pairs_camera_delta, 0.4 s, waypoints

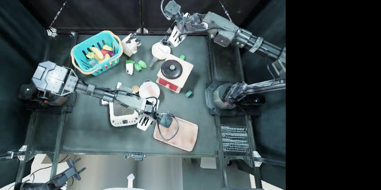R 101 -266 708, -52 -11 84, -54 81 -23, 62. L 41 119 782, 24 39 89, 44 -86 26, 19. Camera 876, -1 -27 -96

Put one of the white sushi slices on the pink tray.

R: grip=+1 | L: position x=+83 y=+22 z=+5 rotation rx=-0.7 ry=+0.8 rz=-6.1 grip=-19
